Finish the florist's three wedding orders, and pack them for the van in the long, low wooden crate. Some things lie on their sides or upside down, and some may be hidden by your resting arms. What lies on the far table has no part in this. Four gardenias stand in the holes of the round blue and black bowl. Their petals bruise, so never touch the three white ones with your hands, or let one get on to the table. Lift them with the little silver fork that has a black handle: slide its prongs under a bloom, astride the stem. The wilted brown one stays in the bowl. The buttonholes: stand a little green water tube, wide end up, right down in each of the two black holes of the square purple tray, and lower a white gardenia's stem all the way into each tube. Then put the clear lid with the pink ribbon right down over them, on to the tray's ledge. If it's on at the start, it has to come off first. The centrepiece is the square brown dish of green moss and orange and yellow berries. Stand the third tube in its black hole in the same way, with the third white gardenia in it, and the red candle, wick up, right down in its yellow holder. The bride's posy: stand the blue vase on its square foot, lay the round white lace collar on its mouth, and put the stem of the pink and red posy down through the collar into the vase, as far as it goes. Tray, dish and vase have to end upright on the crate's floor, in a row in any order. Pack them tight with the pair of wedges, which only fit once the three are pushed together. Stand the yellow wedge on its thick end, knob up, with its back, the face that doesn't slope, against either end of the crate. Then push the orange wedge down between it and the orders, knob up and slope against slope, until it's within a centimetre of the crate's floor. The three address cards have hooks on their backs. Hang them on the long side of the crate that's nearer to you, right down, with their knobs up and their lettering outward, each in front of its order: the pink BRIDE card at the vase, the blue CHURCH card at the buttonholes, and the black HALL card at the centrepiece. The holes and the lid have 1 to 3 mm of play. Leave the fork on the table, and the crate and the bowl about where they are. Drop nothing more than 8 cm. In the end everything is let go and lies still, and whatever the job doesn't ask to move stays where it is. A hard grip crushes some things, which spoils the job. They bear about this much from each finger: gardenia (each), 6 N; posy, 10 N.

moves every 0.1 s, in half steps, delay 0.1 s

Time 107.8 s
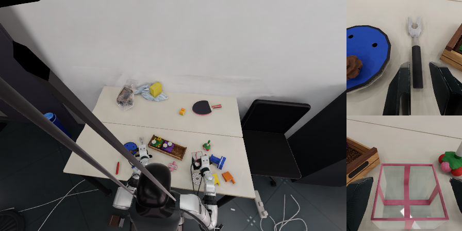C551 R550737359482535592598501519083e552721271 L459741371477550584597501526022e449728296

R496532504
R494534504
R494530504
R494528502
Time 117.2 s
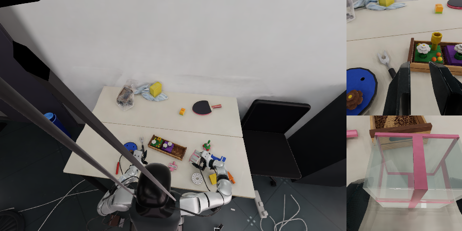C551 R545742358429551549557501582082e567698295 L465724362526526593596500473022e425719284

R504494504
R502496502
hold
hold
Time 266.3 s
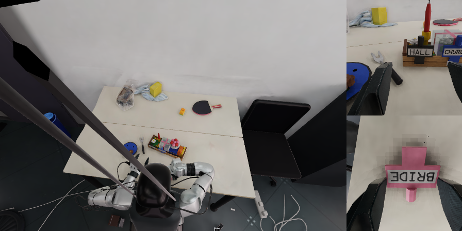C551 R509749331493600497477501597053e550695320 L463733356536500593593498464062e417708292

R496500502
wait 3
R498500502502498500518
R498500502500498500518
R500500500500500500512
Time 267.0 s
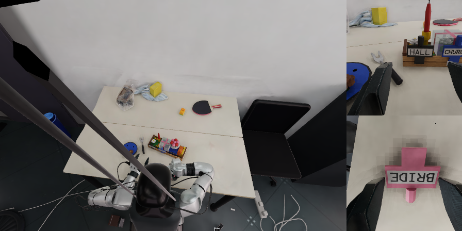C551 R508749331492600498476500597063e549695320 L463733356536500593593498464062e417708292

hold
hold
hold
hold
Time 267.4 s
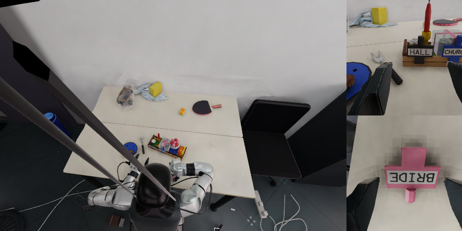C551 R508749331492600498476500597069e550695319 L463733356536500593593498464062e417708292

R500494500495500518500
R500490500490500535500
R496486500487498549500
R488480503487496557500
R490480505489496555500
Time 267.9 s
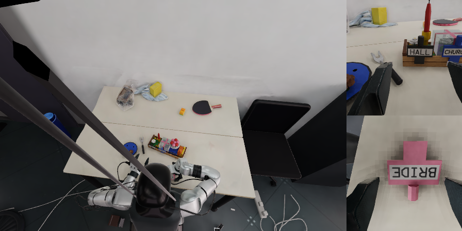C551 R509748330473596493478501598069e558696313 L463733356536500593593498464062e417708292

R490480505491496551500
R490484505492498544500
R494488504492498540500
R496490504492500538500
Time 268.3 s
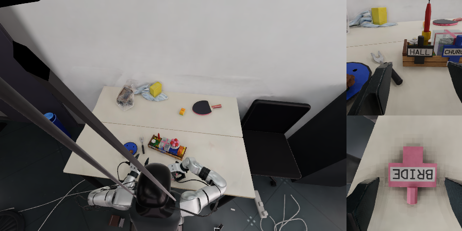C551 R508747330448584486476501597069e563698304 L463733356536500593593498464062e417708292

R498492504492500538500
R500492504492500538500
R500494504492500538500
R498494502490500543500
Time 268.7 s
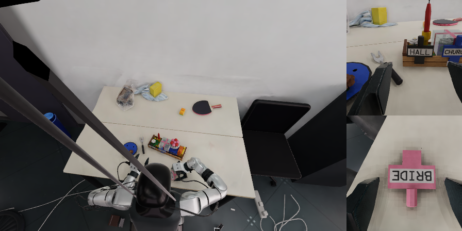C551 R508747331431570482476501597069e563701301 L463733356536500593593498464062e417708292

R500496502489500547500
R502498504490502545500
R506498506492502538500
R506496506495502524500
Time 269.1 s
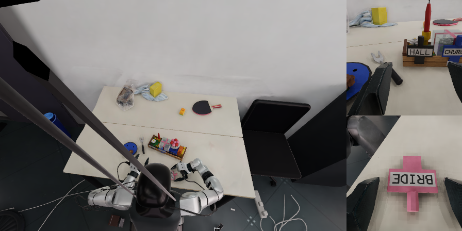C551 R507747330416549477475501597069e561707300 L463733356536500593593498464062e417708292

R506496504499504512500
R504496502
R500496500
R500494502
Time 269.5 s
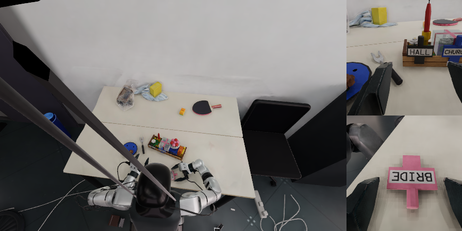C551 R508747331413543477475501597069e559710300 L463733356536500593593498464062e417708292

R500494502
hold
hold
hold
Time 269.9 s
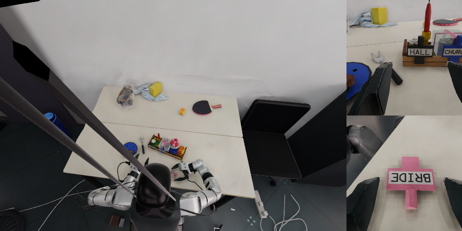C551 R508746331412542478476501597069e559709300 L463733356536500593593498464062e417708292

hold
hold
R496508498
R492516496
R492516496
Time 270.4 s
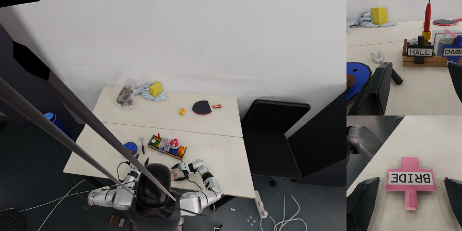C551 R508746331412541478476500597069e559710300 L463733356536500593593498464062e417708292

R496512498
R500508498500500498469
R500506498500500498469
R500504498500500498482
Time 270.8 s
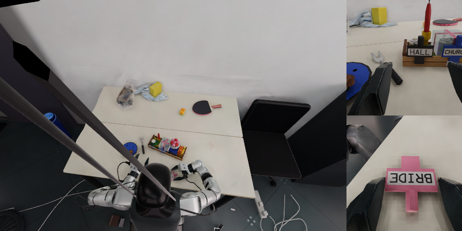C551 R507748331412541478476500597055e558710300 L463733356536500593593498464062e417708292

R500504498500498498486
R500504498500498498486
R500504498498500498486
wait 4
R500484500
R500466500
